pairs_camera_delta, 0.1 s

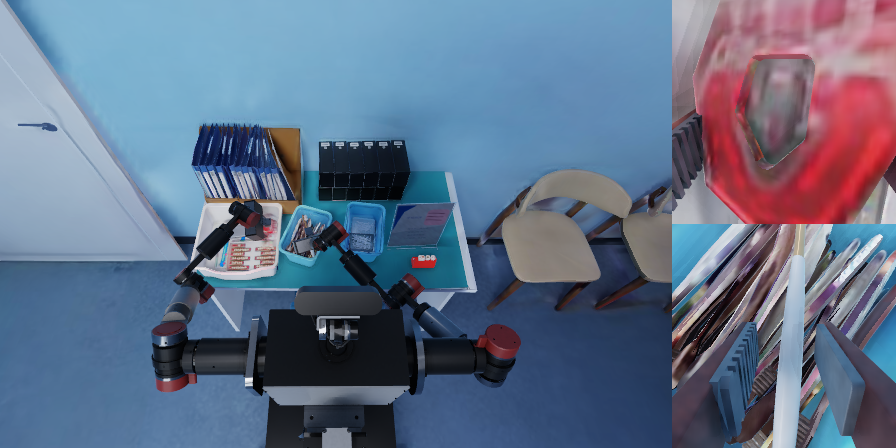R -105 67 1443, -19 0 98, 94 -27 19, 27. L -303 14 1539, 15 23 96, 11 96 -25, 70. Camera 1359, 2 -53 -85

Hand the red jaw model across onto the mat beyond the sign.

R: grip=+1 | L: position x=+0 y=+0 z=+0 rotation rx=+0.1 ry=+0.0 rz=+0.1 grip=-7
